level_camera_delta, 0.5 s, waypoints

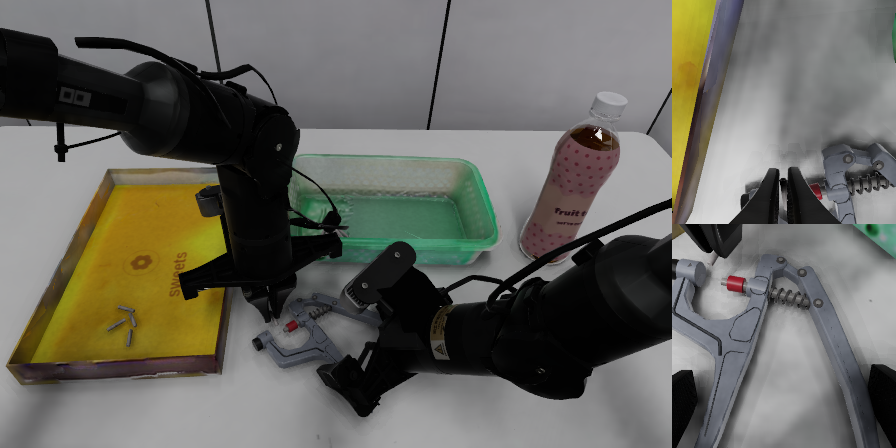R 30 429 273, -54 72 43, 64 1 77, 98. L -70 414 307, 0 100 -2, 93 1 38, 3. Camera 445, 1 68 73, 100 -1 0

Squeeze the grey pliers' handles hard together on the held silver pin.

R500500500500500500501 L499511498500501501497
